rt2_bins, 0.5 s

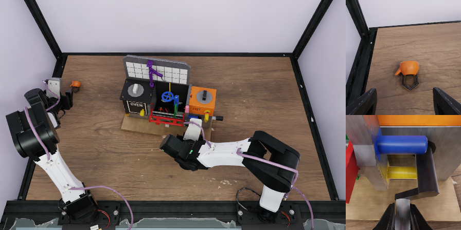R 283 -50 66, 81 -13 -57, -16 -99 0, 12. L 479 473 78, 92 -10 -37, -11 -99 0, 56. Camera -178 25 979, 51 -1 -86, 0 -100 1

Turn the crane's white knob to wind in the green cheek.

0 129 128 140 126 128 128 255 128 128 128 128 128 128 107
